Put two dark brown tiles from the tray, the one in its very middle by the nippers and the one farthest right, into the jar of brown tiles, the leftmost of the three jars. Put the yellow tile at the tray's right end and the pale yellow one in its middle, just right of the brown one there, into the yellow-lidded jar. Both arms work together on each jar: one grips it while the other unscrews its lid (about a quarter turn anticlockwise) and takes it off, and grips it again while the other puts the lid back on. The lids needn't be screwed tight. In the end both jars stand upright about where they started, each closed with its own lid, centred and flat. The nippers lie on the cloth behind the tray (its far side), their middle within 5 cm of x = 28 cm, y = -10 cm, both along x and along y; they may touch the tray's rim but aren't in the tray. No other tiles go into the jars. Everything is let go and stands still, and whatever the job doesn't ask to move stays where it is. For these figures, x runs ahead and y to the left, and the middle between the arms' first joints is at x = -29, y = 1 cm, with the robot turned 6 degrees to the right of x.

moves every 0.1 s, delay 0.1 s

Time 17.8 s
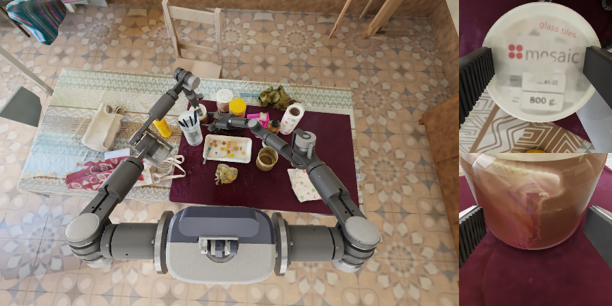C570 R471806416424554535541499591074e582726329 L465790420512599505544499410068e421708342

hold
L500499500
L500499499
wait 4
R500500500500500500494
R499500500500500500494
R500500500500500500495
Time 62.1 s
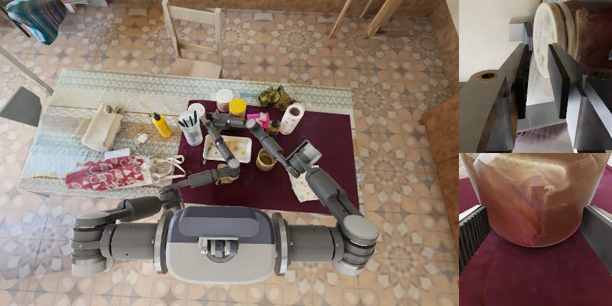C570 R469807416423554535542500591070e577736322 L471781404452527583514596476015e439758299

R517486493500500500505 L499490514489503493540
R532482485502504499500 L499480523483505488540
R543477480502510500500 L500475529477506485522
R543487481502510498500 L508469530479504477510
R536490485503510499500 L506476520491501485500
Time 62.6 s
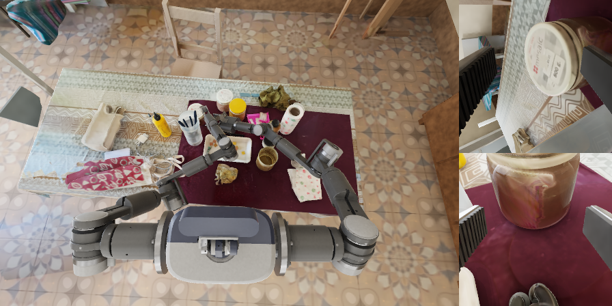C570 R480798409427553543552502585072e605739321 L473776413468562571528578445065e437752308

R532487482503512501500e537520477 L508476520491502485500e492471531
R530487486503511500500e524536466 L507489511491502488500e489476527
R546489495502516503500 L512477517493499483500
R560491497503519503500 L525483518485500473500
R566498500502519502500 L536482519486505470500e491468525
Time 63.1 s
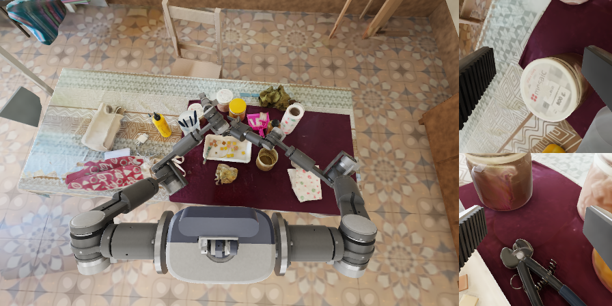C570 R500790404439548563572499570072e622747310 L480769420493583556548552429066e435739323

R565500504502518503500 L547486517489509471500e487474521
R550509509502515502500 L550498514491512475500
R535516512501512501500 L555506510494515477500
R515518511500506501500 L551509505494513479500e491485511
R498517509 L543509504494511482500e490479514
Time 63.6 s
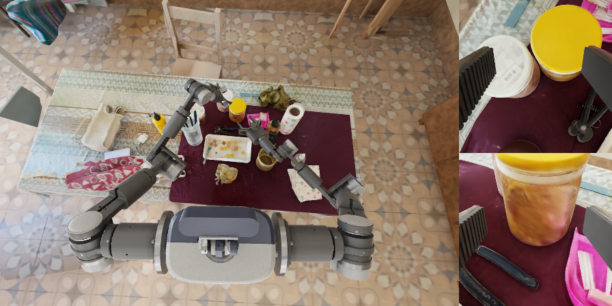C570 R527792409458544580588499547072e628759292 L510766426547582534545511411066e433727331

R497509505 L528505506497508489500
R499502501 L517504504497504493500
L510500502498502496500
L502499501e494495504
Le492499503
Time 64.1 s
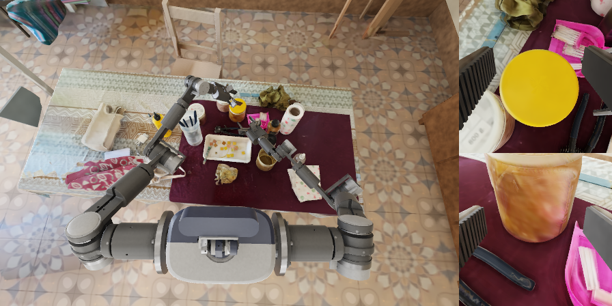C570 R527796411459544580589499546072e626760292 L523769427564574523536498407066e432719335

L498501500
hold
hold
hold
hold
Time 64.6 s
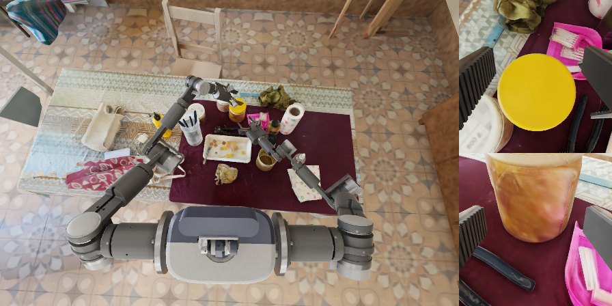C570 R527796411459544580589499546072e625760292 L523769427563574523535499406066e431719336

R495507509 L500513501
R491514517 L501525502
R491513517 L501531500501500500500
R491509515 L501532499e492506500
R493506512 L500526498e490500503
R494503510 L495519499
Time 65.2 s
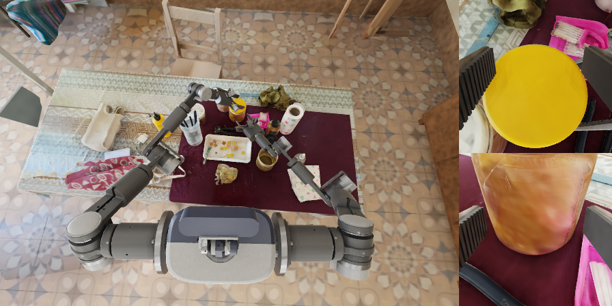C570 R523802418459544580589499546072e620760296 L525780427565572524536499407066e430721335

R497501506 L498509500
R498499502 L500503500
hold
hold
hold
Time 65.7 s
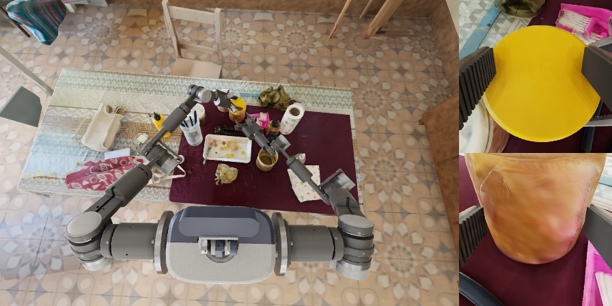C570 R522802420459544580589499546073e618759297 L523784427564573524536500407066e429721336

hold
L499501500
L499502500
hold
L499501499e492495505
L499502499e490494506
L495504502
L497502501
L497503500
L498503499
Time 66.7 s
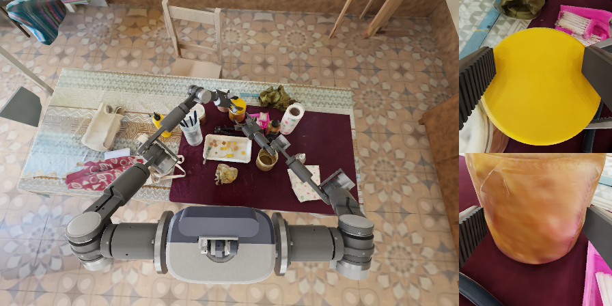C570 R522802420459544580589499546073e618759298 L523784428564573525536500407066e426720337

L499503499e494494504
L499503500e493493505
L500500500500500500500
L500500500
L498502501
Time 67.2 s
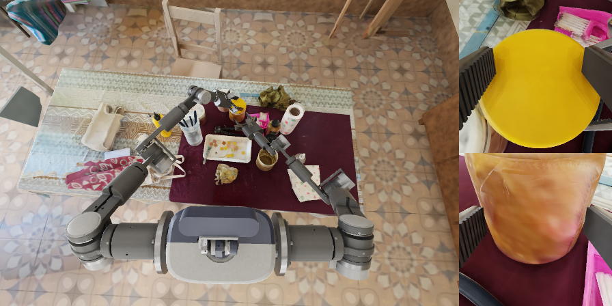C570 R522802420459544580589499546073e618759298 L524784427565572525536500407066e424719338

L499501500
hold
hold
R500500500500500500495
R500500501500500500495
hold
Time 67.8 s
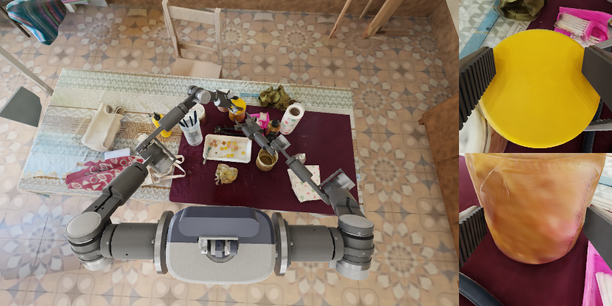C570 R522802420459544580589499546073e618759298 L524784427565572525536500407066e424719338

R500500500500500500507
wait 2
L499502500
L498504499
L499503499
L499503499
L499502499
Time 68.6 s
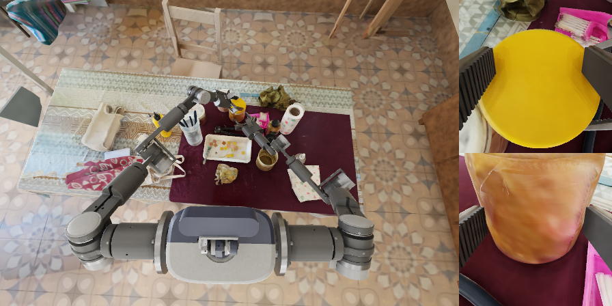C570 R522802420459544580589499546072e618759298 L524784428566571525536500407066e423719338

L499502499
L499502500500497501500
L499502500500494501500
L499503499500493501500e486509499
L499504499500491500500e486510498
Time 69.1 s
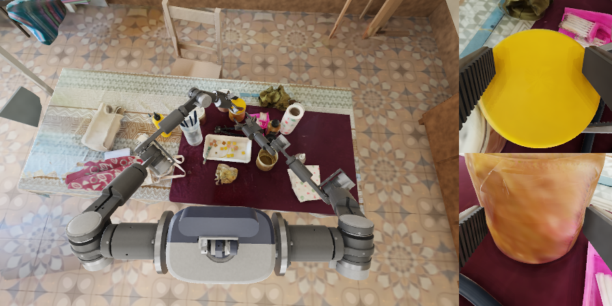C570 R522802420459544580589499546072e618759298 L524784428564572528540500408066e422721337

L497504499500488501500
L498504498500486501500
L499504498500485500500
L499504497500484500500
L500504497500484500500e515522485
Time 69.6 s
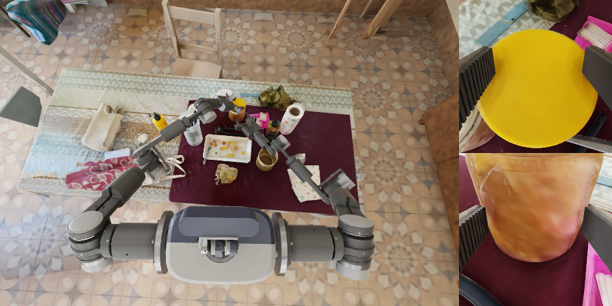C570 R522802420459544580588499547071e618759298 L523784429553572545565500424067e419729334

L501504497500484500500e520520484
L503503496499483500500
L502503496499483500500
L503503496500483500500
L503504496499483500500
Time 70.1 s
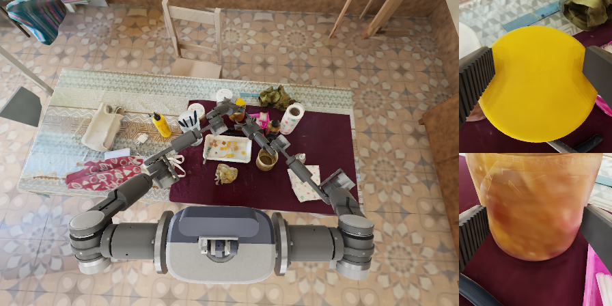C570 R522802420459544580588499547070e618759298 L521784430535571561586500450067e428736327

L502504497499484500500
L502503497499484500500
L502503497499487500500
L501501498500491500500
L500487499500495500500
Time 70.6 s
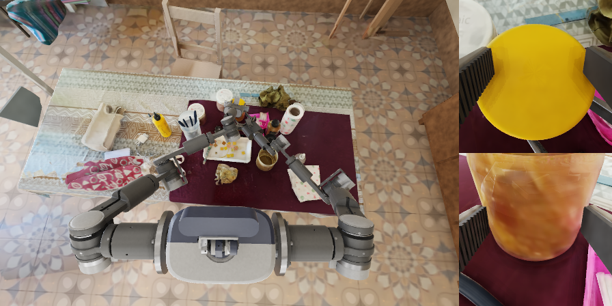C570 R522802420459544580588499547070e618759298 L521784430517572568597500476068e439732326

L500474499
L501481500
L501493501
L501500500
hold
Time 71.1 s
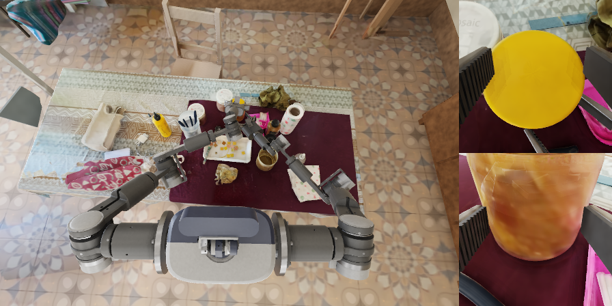C570 R522802420459544580588499547070e618759298 L521780428514573567598500479068e439728328

L500500500
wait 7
L501503503500519500500
L501505507499538500500
L491504508499540500500
L491500505500539500500e461487514
L492499505501539499500e483476514
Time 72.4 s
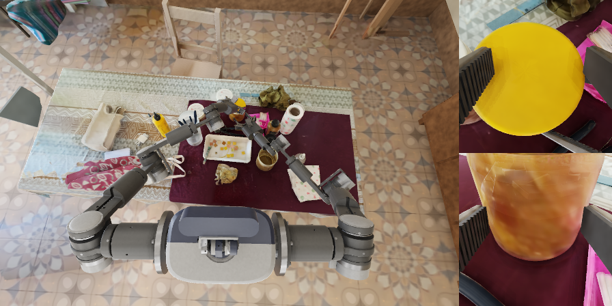C570 R522802420458544580588499547070e618759298 L523783427546574548572500431068e422728334

L498501502500542498500
L499501503500527498500e516461515
L502498503500513497500e512475508
L501499503
L500503500
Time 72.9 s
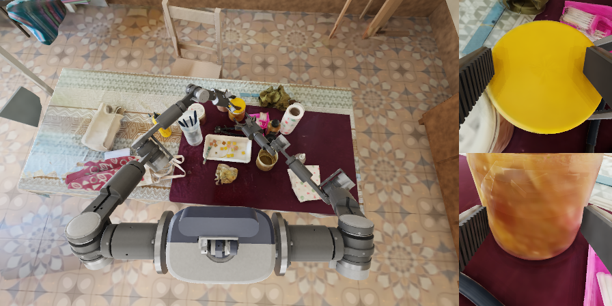C570 R522802420458544580588499547070e618759298 L521784429564573525537500407068e421716340

L500503500
L500502500
hold
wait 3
R500500500500500500506
hold
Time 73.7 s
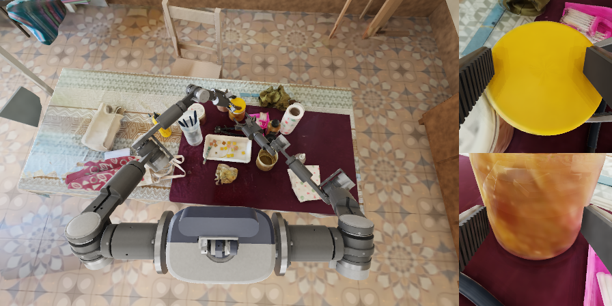C570 R522802420459544580588499547070e618759298 L521784429564573525537500407068e421716340

hold
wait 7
L500503499
L499504498
L499503498
L500503499
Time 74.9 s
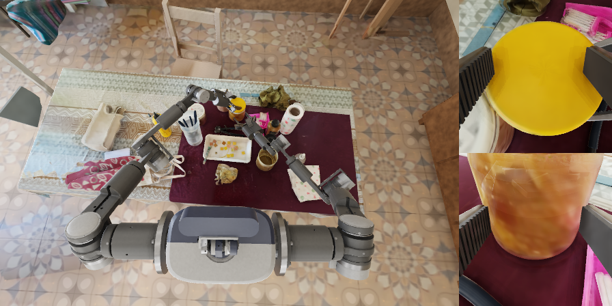C570 R522802420459544580589499546068e618759298 L521784429564572525537500407068e421716340

L500503499
L499503499
L499503499499497501500
L499503499499494501500
L500503498500493500500
